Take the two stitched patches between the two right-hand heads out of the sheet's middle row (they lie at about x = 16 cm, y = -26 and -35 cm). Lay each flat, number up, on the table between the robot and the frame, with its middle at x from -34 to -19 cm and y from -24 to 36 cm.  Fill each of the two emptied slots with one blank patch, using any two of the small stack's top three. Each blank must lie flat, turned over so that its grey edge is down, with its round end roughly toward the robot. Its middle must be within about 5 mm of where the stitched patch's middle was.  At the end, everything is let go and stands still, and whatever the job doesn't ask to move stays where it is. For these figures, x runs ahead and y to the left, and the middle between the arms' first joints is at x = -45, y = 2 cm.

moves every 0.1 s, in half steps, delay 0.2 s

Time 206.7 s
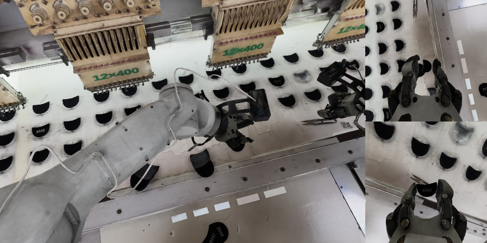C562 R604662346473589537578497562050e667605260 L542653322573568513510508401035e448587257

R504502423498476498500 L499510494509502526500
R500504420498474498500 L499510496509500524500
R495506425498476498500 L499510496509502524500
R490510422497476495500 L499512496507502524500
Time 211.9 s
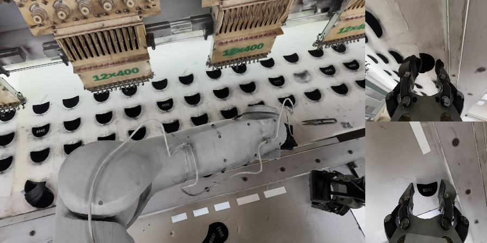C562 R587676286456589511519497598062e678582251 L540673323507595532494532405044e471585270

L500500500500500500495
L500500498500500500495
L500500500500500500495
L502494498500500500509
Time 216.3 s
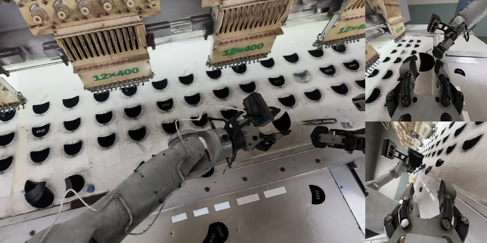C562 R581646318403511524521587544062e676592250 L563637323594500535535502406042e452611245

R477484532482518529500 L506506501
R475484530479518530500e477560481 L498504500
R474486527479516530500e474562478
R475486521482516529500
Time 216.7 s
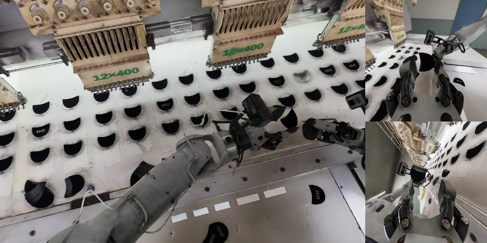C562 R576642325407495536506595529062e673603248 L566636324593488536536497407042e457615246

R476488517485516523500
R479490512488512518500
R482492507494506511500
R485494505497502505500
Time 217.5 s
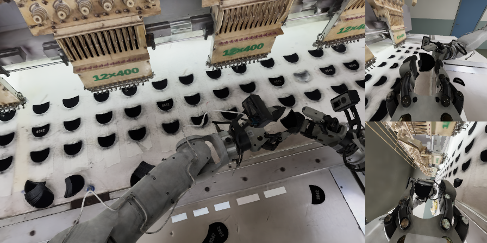C562 R568639331415482550488598515062e666616244 L566636323592488536536497407041e457616245

R491494504
R493496503
R498496502
hold
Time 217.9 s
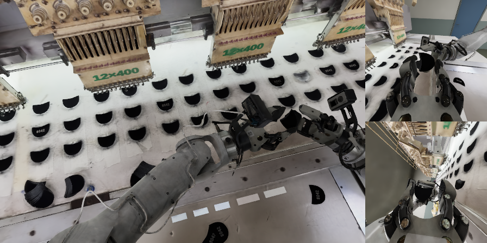C562 R567638332416481550486598515062e665618244 L566636323592488536536497407041e457616245

hold
R491492494
R480484488504502503500
R480488486
R486496491
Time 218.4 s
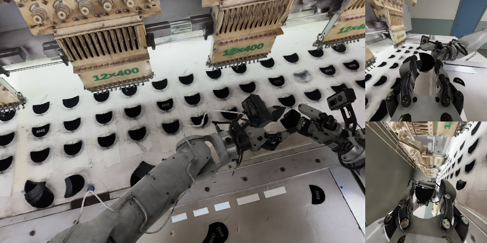C562 R565637332416480551486598516062e664618244 L566636323592488536536497407041e457616245

R489498494
R491498494
R495498497500498500495
R496502497500500500495
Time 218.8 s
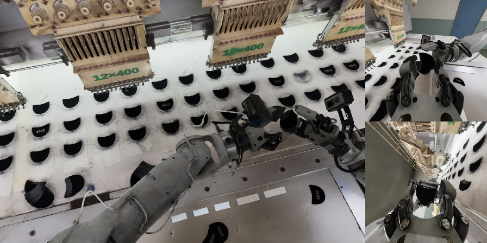C562 R563636330417479551485598516062e664619243 L566636323592488536536497407041e457616245

R500500500500500500494
R500500500500500500494
R500502498500500500494
R500502500500500500494
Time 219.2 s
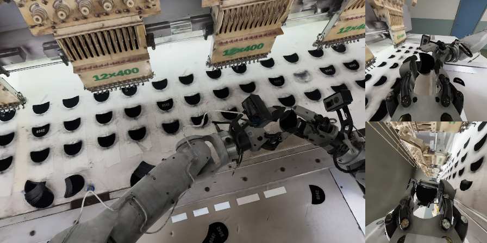C562 R562635330417479551485597516056e663619243 L566636323592488536536497407041e457616245

R500500500500500500495
R500500500500500500495
R500500500500500500507
hold
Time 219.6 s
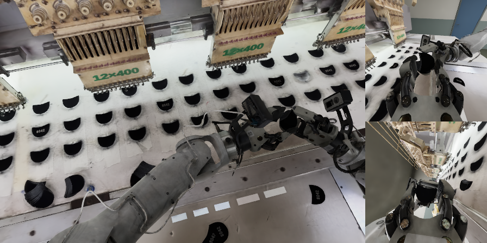C562 R562636330416479551485598516054e663619243 L566636323592488536536497407041e457616245

hold
hold
L502500500500500500514
L502500500500500500514
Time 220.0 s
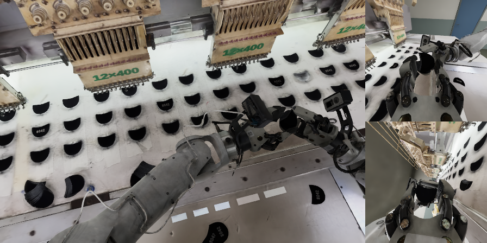C562 R562636330416479551485598516054e663619243 L566636323592488536536497407041e457616245

L500500500500500500510
hold
hold
hold
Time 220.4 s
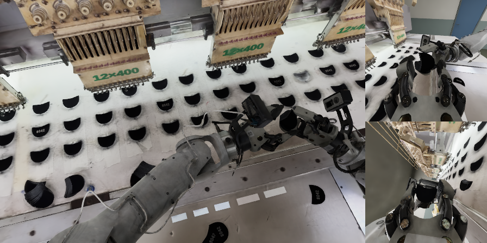C562 R562636330416479551485598516054e663619243 L566636323592488536536497407054e457616245

hold
R513504505 L480496496
R528510512 L461494490
R535516519506500483500 L455498491499504514500
R536516522511502468500 L463502492496508528500
R537512526512502462500 L468500497497510534500
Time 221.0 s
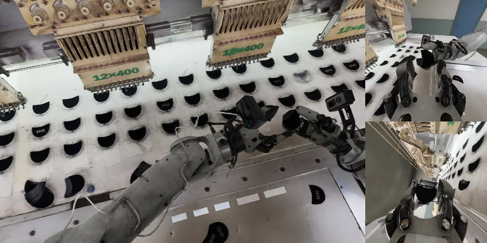C562 R565637331416480550487598517054e664618244 L561636322593491536536497407055e453614244

R536514524512500462500 L472504498499510535500
R537516526514500462500 L471508500499510536500
R537514530514500462500 L471510500497510536500
R538514534514502462500 L471512502497510536500e489468512
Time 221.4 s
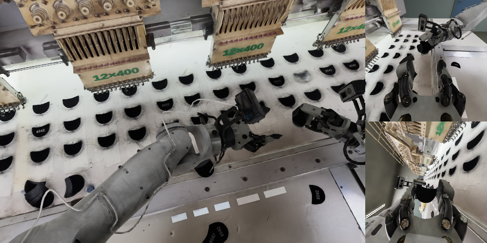C562 R572641336413499550513596525054e670609246 L555638321594514529530502404055e446606245

R539514537514502462500 L471516504499510536500e495472515
R537516538512500464500 L472516508499510535500
R539518541514500464500e502490511 L472518508497510534500
R538520543514500462500 L474526509497510536500
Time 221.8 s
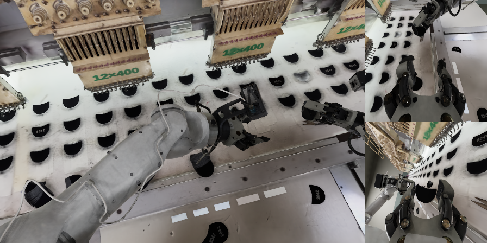C562 R580646342416519551539586533054e673603249 L549643321589540522521505402055e444599248

R538520545514502462500 L475528511497510536500
R537516549514502464500 L475532513497510536500
R535520548512500464500 L474534515497510536500
R533520550514500462500 L474538515497510536500
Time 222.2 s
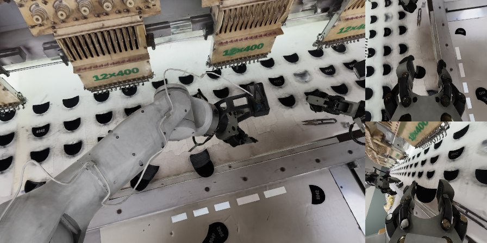C562 R588651350424536553561569540054e672601252 L543649322577562514513506401055e447593254

R530520551514502464500 L476540517499510536500
R526520550514502464500 L476544517497510536500
R524520552514500464500 L476546519497510536500
R522520552512500464500 L475548521497510536500
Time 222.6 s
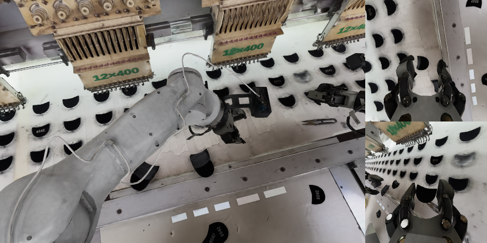C562 R595657360436551558577545545054e670603256 L538657325559580507504506400055e454588261

R520520553512502464500 L477548522497508534500e564478536
R515518554514500464500 L487528514498504520500e540478523
R511518555513500466500 L491506506500502508500
R509520557512502464500 L495498503
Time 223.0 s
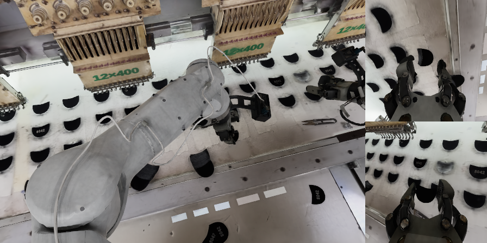C562 R601663370453562563586518548054e665607262 L534666328539592501497503400055e464585267

R505518554511500466500
R499508533508500481500
R498506528504502491500 Le503482505
R499512533502500492500 Le503478505
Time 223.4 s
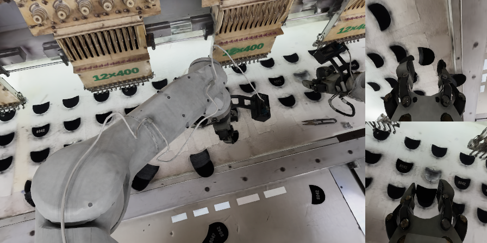C562 R603667380468566568587492548054e659611269 L533667329538593501496503400055e466583268

R497510532501500494500 L495500503
R501508527503500495500
R499504516
R497504514
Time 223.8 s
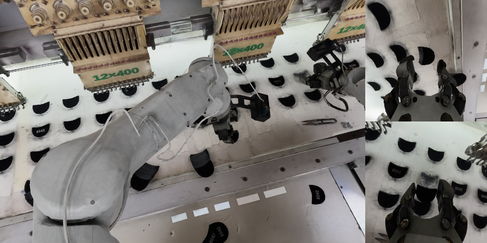C562 R603669386472567569587487548054e655612272 L533667329537593501496503400055e466581269

R497502514 Le505480505
R497502514 Le505478505
R497502514 L496500501
R497502514
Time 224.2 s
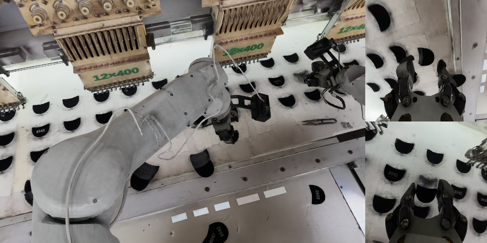C562 R603670388473566569587486548054e652613274 L533667329538593501496503400055e466580269

R495502513
R498500510
R499500506
Le504486503
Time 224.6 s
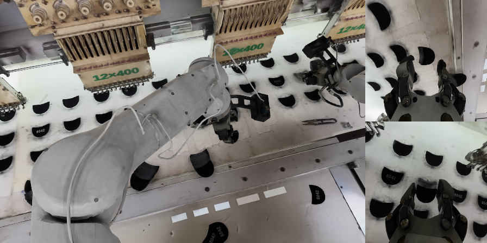C562 R602671391473566570587486548054e650613276 L533667329537593501496503400055e467579270

Le504486503
hold
hold
hold
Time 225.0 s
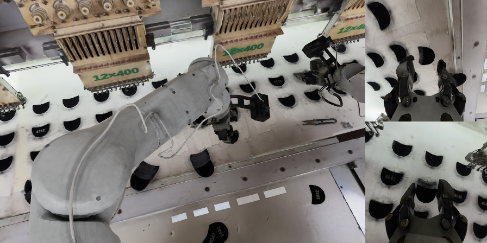C562 R602671391473566570587486548054e650613276 L532667329537593502496503400055e467578270

hold
hold
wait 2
R496500507
R493502515
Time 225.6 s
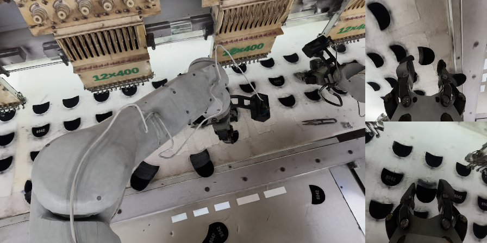C562 R602671391473566570587486548054e650613276 L533667329537593501496503400055e467577270

R492502517
R495502513
R498502508
R499506504
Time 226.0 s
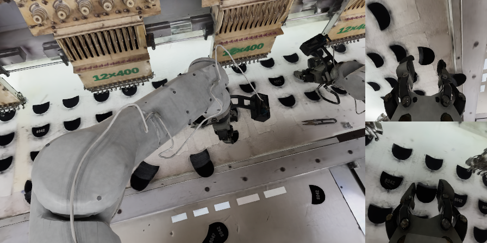C562 R601671393472566570587486548053e648614278 L533667329537593501496503400055e467577270

R500510502
R500510500
R500508500
R500506498500502500514
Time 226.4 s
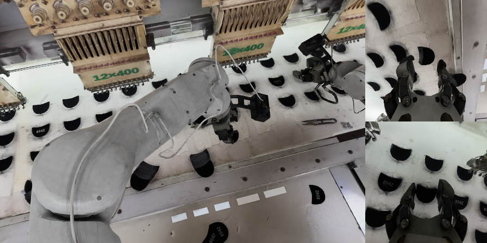C562 R601673394472566570587486548053e646614279 L533667329537593501496503400055e467577270

R500504498500502500509
R498504498498500500505
R498504498
R500504498
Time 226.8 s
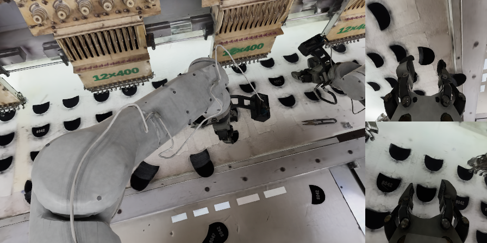C562 R601673395473566570587485547063e646614279 L533667329537593501496503400055e467577270

R500504498
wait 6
R496492491498508500500
R489482485494516501500
R465478472493520503500
R446474466494524501500
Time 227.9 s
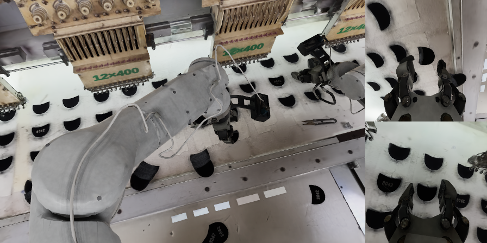C562 R601673393477568569589486544063e646615279 L533667329537593501496503400055e467577270

R450484473496514501500
R453490480498510502500
R463496482498514502500
R453496480498510502500
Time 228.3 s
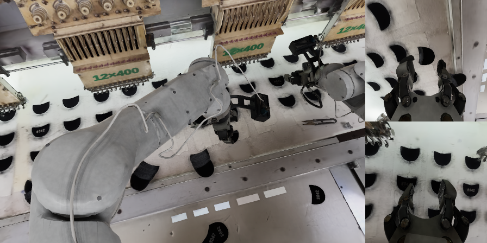C562 R593671387487572568594488531063e643616278 L533667329537593501496503400055e467577270

R464494486498510502500
R471492490500508502500
R482490498
R485494501500506500500
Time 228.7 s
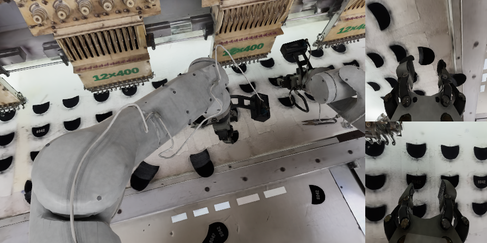C562 R587672383492574567597489524063e640618279 L533667329537593501496503400055e467577270

R485494503498510500500
R481492504498508500500
R487492505500508500500
R489494504500508502500
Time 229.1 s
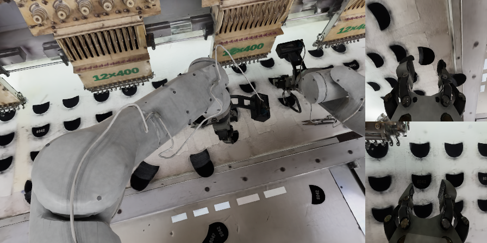C562 R583672382496575566598489518063e636619281 L533667329537593501496503400055e467577270

R487496503498508502500
R489494504500508500500
R493492505
R497492505
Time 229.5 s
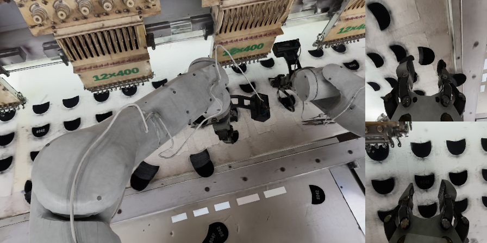C562 R581672382500577564599490513063e633619282 L533667329537593501496503400055e467577270

R501492506
R501492506
R501492504
R501492504
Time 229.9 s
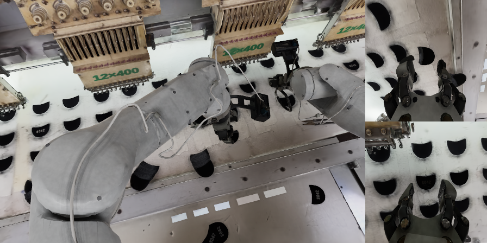C562 R580672382501577564599489512063e632619283 L533667329537593501496503400055e467577270

R501494504
R501496504
R502496502
hold
hold
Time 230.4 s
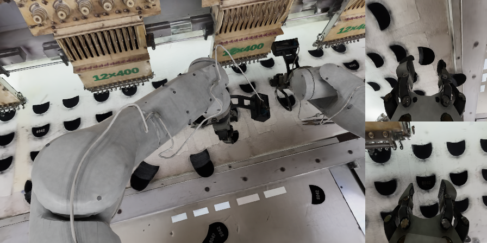C562 R580672382501576565599490511063e632619283 L533667329537593501496503400055e467577270

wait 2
L510508500
L522516501
R498504512 L523522499500498500500
R495508524 L515526499
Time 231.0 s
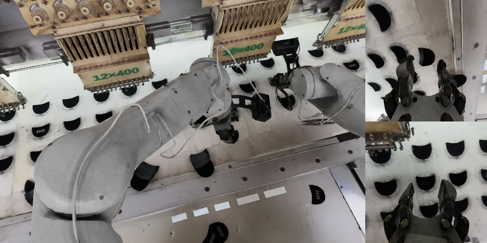C562 R580671383501576565599490511063e632619283 L534667329538593502496503400055e468578270

R494510521 L504522499
R493510513 L500516498
R494512507 L498512500
R495512503 L498512500
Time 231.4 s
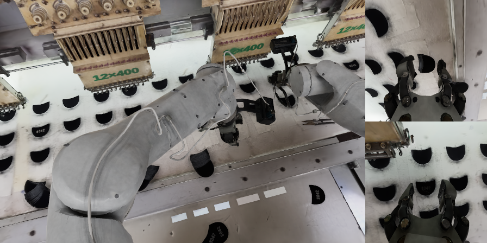C562 R580673386501576565599489511063e629619284 L537671329538593502497503400055e471580271

R498508500498502502495 L498508500500498500495e505492503
R498506498498502502495 L498504500500498500495e505490503
R500506498498500500495 L496500501500500502495
R500506498498500500495 L498500500500500500495
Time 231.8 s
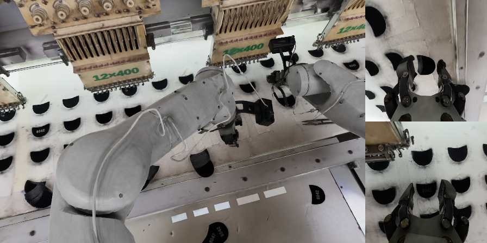C562 R580674387501576565599490511061e628619285 L537673329538592502498503400052e471580271

R500504498498500500495 L498500502500500500495
R499506496498500500495 L498500502500500500495
R501504496500500500495 L500500500500500500495
R500504498500500500495 L500500500500500500495
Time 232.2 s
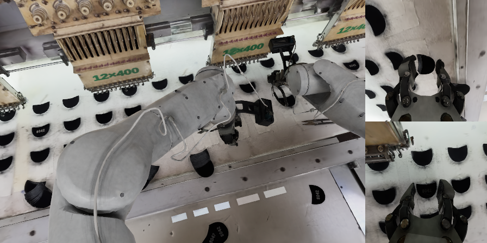C562 R580674387501576565599490511055e627619285 L537673329538593502498503400046e472580271

R500504498500500500495 L500500500500500500495
R500504498500500500495 L500500500500500500495
R500504498500500500495 L500500500500500500495
R500504498498500500495 L500500500500500500509
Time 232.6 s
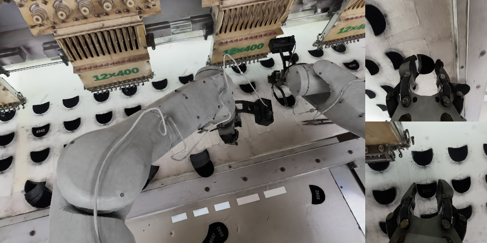C562 R579674387501576565599490510050e627619285 L537673329538593502498503400043e472580271

R500504498498500500495
R501498494498500500509 L500494500
R502494492 L500486500
R502488488 L502478492
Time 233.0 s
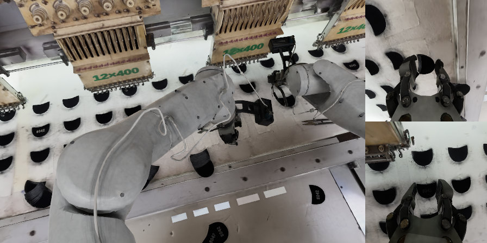C562 R579674387501576565599490510049e627619285 L537673329538593502498503400043e472580271

R503486486 L502476488
R502484488 L505476487
R500486490 L502480490
R499488494 L502484492
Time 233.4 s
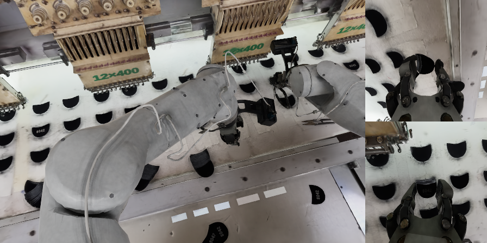C562 R580673384501577564599490510050e630619284 L537669327537593502498503400043e470577271

R499488496 L501486494
R501488496 L501486494e498480502
R499488496e504508493 L501486494e498480502
R499488496e502508490 L499490496
